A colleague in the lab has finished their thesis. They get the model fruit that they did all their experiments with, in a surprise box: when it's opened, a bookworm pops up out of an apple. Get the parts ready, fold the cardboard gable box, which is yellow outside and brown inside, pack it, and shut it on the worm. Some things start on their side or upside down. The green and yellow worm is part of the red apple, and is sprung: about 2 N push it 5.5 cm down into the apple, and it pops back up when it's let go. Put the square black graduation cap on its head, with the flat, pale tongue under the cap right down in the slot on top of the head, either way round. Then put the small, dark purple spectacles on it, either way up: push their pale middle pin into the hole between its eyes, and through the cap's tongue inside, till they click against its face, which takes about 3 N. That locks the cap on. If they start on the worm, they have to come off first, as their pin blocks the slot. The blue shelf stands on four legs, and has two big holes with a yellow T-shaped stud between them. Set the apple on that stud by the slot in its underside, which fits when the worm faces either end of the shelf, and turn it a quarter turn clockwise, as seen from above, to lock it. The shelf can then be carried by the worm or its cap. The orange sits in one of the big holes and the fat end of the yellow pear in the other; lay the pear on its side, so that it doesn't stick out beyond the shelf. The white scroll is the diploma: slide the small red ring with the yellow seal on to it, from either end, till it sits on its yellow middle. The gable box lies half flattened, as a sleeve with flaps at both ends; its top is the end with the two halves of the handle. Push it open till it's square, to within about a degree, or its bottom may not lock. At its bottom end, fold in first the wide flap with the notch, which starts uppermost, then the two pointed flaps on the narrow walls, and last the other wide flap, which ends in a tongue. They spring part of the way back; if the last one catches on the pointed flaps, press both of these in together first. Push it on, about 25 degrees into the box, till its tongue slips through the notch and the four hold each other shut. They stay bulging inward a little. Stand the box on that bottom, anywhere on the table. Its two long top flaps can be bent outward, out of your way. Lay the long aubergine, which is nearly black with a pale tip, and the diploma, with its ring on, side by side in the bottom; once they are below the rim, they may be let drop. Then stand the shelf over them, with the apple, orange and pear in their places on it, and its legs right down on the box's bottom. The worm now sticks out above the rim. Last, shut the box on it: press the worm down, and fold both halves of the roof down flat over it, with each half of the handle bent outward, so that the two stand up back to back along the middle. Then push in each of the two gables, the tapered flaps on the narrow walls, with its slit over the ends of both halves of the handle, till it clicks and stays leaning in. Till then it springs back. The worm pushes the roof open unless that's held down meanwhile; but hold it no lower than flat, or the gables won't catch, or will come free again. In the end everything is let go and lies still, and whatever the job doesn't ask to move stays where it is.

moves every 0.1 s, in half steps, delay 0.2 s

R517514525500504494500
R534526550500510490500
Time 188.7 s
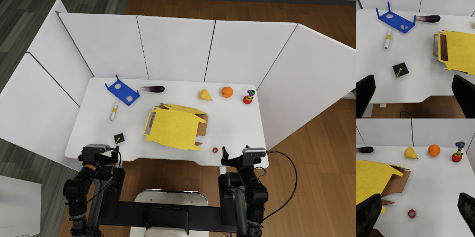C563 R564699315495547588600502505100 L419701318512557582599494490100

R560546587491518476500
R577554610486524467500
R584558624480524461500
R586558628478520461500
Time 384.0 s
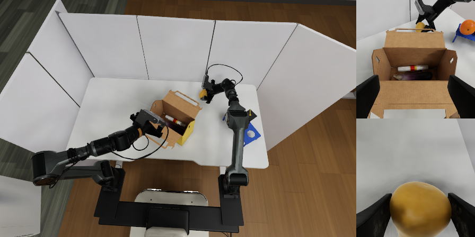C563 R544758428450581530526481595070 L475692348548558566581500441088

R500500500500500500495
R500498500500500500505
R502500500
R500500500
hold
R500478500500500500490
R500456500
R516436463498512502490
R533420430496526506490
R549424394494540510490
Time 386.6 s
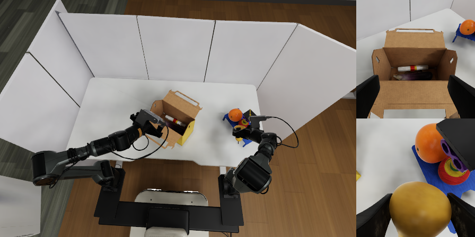C563 R590730348482579558598519504068 L475692348548558566581500441088

R598520539494540510490
R557512527496526506490
R531508513498516502490
R510506504498506500490
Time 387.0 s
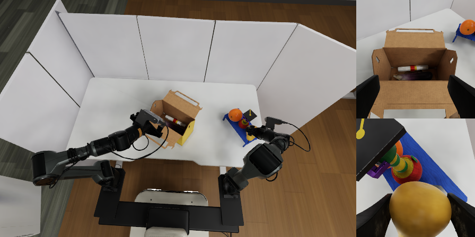C563 R606734352489580558595526483068 L475692348548558566581500441088

R506506502
R506506500
R506506500
R504504500
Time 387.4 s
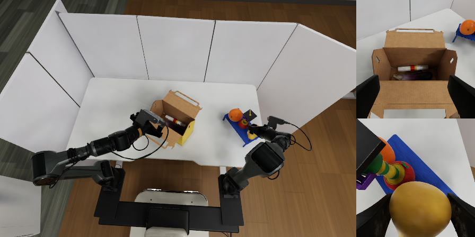C563 R607734353489580558595527481068 L475692348548558566581500441088

R504502500
hold
hold
hold
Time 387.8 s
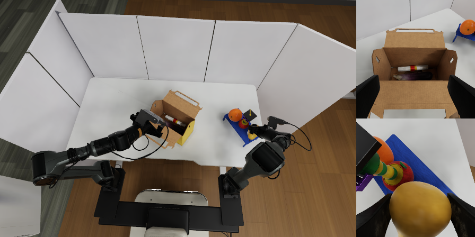C563 R607734353490581558594527480068 L475692348548558566581500441088

hold
R502524500
R504546502498502500490
R504554502
R498550500
R496530500
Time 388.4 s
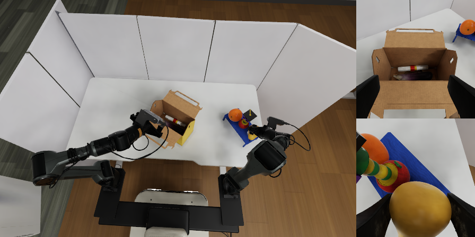C563 R609739353491581557594526479068 L475692348548558566581500441088

R494514500
R494506498500500500514
R494506496500500502514
R494506496500500502510
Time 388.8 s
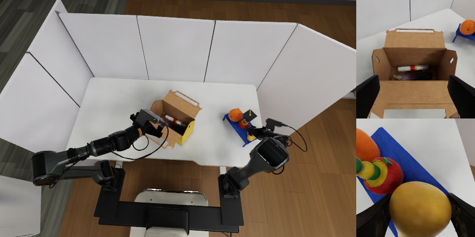C563 R609743354492581558594525479072 L475692348548558566581500441088

R492504496
R494504496
R496502498
hold
